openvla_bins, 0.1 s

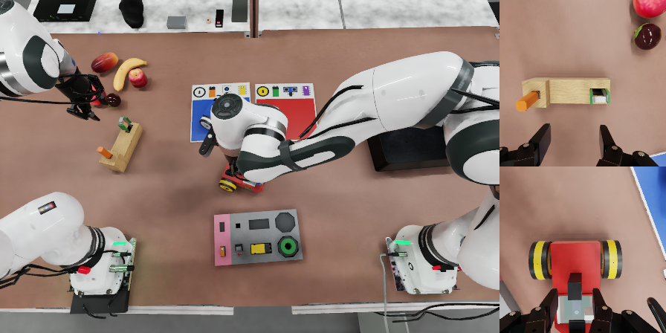R -37 -2 877, 3 36 93, 36 -87 32, 42. L -488 -182 830, 2 36 93, 25 -91 34, 57. Camera 936, -2 -36 -93

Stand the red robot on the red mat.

128 130 134 128 128 128 121 128 128 128 128 128 128 164
